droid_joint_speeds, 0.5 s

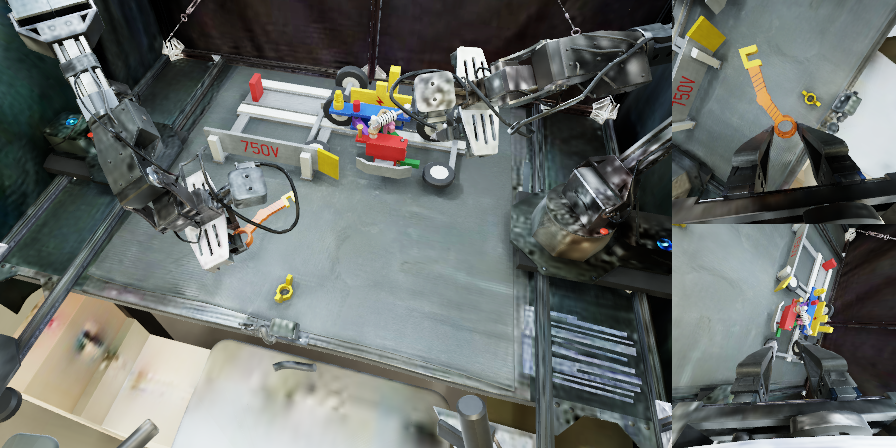R joints 26 -31 33 -36 69 6, -12 -179 254, 34 53 -78, 77 32 55, 30. L joints -43 19 -2 27 78 -84, -223 97 133, 37 -26 -89, -81 -56 -17, 32. Camera -563 -161 708, 57 15 -81, 25 -97 -1

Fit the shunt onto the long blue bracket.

[0.05, 0.23, -0.34, 0.17, -0.02, -1.31, 0.50, -0.03, 0.12, 0.13, 0.80, 0.13, 0.28, 0.67]
